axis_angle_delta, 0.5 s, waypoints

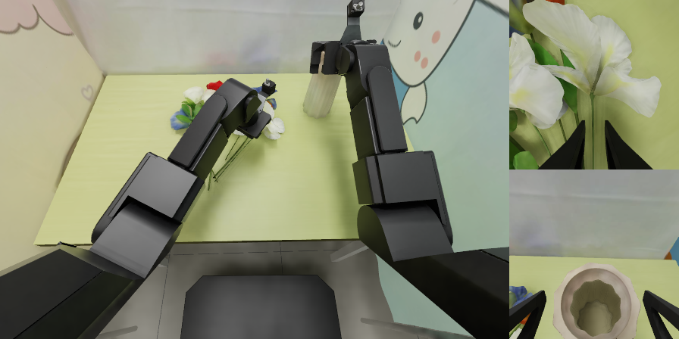R 755 -181 190, 87 4 -50, 5 -100 0, 99. L 618 23 54, 24 -19 -95, -62 -78 0, 19. Base. Camera 218 25 547, 49 -1 -87, -1 -100 0

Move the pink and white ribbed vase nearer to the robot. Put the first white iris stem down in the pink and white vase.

right position: 0.0 -0.1 0.0; rotation: 0.29 0.92 0.26 0.4; gripper: 9.9
left position: 0.0 0.2 0.0; rotation: 0.94 0.05 -0.33 0.6; gripper: 2.0
base: 0.0 0.0 0.0
